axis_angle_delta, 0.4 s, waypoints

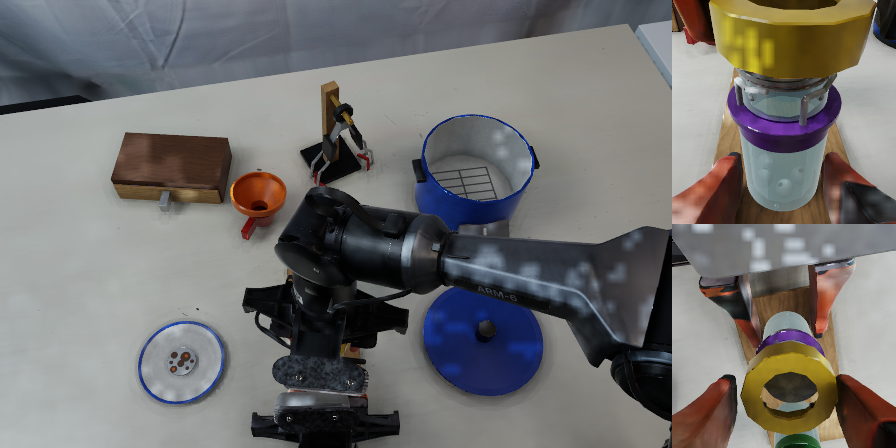R 222 1 113, 0 0 -100, 35 94 0, 50. L 210 5 29, 92 -18 -33, -19 -98 0, 41. Camera -9 39 743, 50 -11 -86, -21 -98 0

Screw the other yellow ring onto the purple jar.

right position: 0.3 0.2 -0.3; rotation: 0.04 -1.00 0.03 0.5; gripper: 3.8
left position: -0.1 0.0 -0.3; rotation: 0.68 0.73 0.03 0.7; gripper: 3.2
